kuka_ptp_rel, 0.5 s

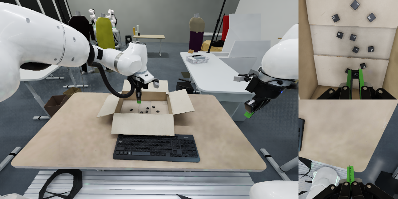R joints -1 -44 -9 -148 -6 104 -24, 314 -474 214, 0 0 -100, 34 -94 0, 0. L joints -31 19 -5 -99 4 118 49, 527 38 115, 1 1 -100, -100 -9 -2, 14. Camera -53 -23 574, 79 -1 -61, 0 -100 2

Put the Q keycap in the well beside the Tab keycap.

R: GRIP(0.4)
L: PTP_REL {A1 -2.22, A2 -5.44, A3 1.69, A4 -5.49, A5 -0.99, A6 0.09, A7 -20.59}
L: GRIP(0.1)
